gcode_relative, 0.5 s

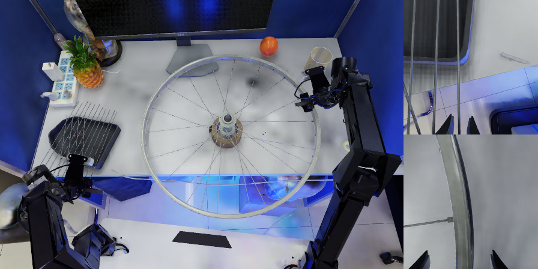R 519 -311 91, 35 15 -92, 39 -92 -1, 44. L 186 396 37, 49 -7 -87, -12 -99 1, 11. Camera 12 -14 886, 40 7 -91, 11 -99 -2

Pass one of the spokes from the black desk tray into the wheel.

T1 G91 G1 X0.1 Y0.0 Z-0.2 A0.0 B0.0 C0.0 S0.0
T2 G91 G1 X0.0 Y-0.4 Z-0.2 A0.0 B0.1 C-0.1 S0.0
